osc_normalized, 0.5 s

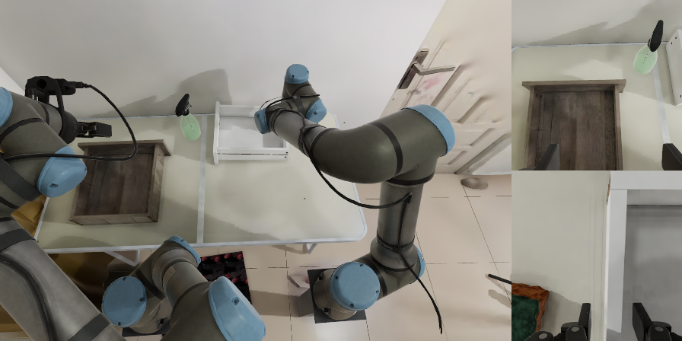R 629 -200 61, 1 5 -100, 1 100 5, 39. L 376 356 435, 50 1 -87, -2 -100 -2, 87. Camera -84 -40 1028, 48 -2 -88, -6 -100 -1

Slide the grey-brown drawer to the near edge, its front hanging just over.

[0.001, 0.002, 0.450, 0.000, 0.000, 0.000, 0.11, 0.000, 0.000, 0.000, 0.000, 0.000, 0.000, -0.99]
